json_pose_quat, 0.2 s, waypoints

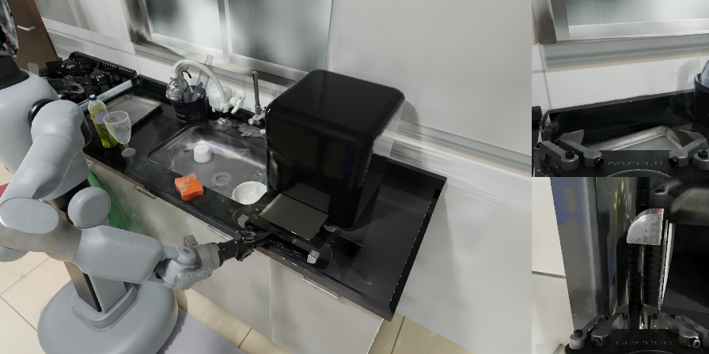R 198 -723 162, 90 -35 -27, 28 0 96, 16. L 418 342 294, 93 -26 -27, -27 -96 -2, 102. Camera -348 -1084 989, 62 41 -67, 54 -84 -1
{"right": {"position": [0.198, -0.723, 0.162], "rotation": [0.518, 0.634, 0.481, 0.314], "gripper": 0.016}, "left": {"position": [0.418, 0.342, 0.294], "rotation": [0.074, 0.789, -0.118, 0.599], "gripper": 0.102}}

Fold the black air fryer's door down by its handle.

{"right": {"position": [0.198, -0.722, 0.153], "rotation": [0.519, 0.633, 0.479, 0.318], "gripper": 0.009}}
